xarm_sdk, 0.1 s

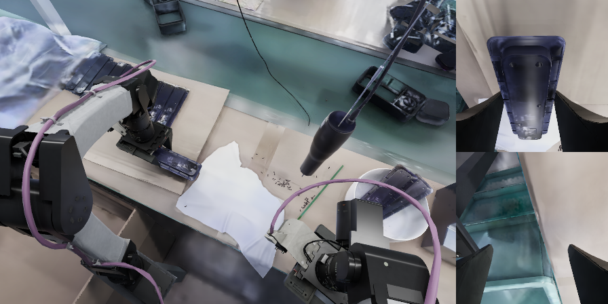R 200 -173 126, 0 8 -100, 99 -14 -1, 83. L 274 318 61, -5 5 -100, 99 9 -4, 55. Camera 106 3 703, 38 23 -90, 51 -86 0
right.set_servo_cartesian([200.0, -172.7, 125.9, -179.6, -4.3, 81.8])
right.set_gripper_position(807)
left.set_servo_cartesian([273.6, 317.5, 61.4, -177.5, -3.4, 95.3])
left.set_gripper_position(541)

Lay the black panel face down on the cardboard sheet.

right.set_servo_cartesian([199.9, -172.7, 125.7, -179.5, -4.3, 81.7])
right.set_gripper_position(813)
left.set_servo_cartesian([279.5, 363.8, 63.8, -179.5, -4.2, 95.6])
left.set_gripper_position(137)
